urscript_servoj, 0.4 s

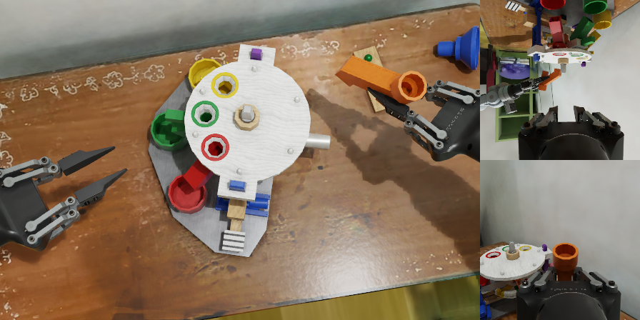R joints -32 22 -23 98 59 0 -24, 560 -167 190, 60 74 -30, 78 -62 3, 25. L joints 28 -4 35 -113 109 17 -29, 445 145 264, 50 -85 -14, 86 51 0, 27. Camera 308 -7 864, 23 2 -97, 0 -100 -2
servoj([-0.5618, 0.3841, -0.4084, 1.7044, 1.0320, -0.0043, -0.4205]) # right
rq_move(192) # right
servoj([0.4803, -0.0623, 0.6158, -1.9718, 1.9052, 0.2980, -0.5061]) # left
rq_move(187) # left

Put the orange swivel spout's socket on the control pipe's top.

servoj([-0.3787, 0.5131, -0.3979, 1.6865, 0.9432, -0.2310, -0.6163]) # right
rq_move(255) # right
rq_move(185) # left
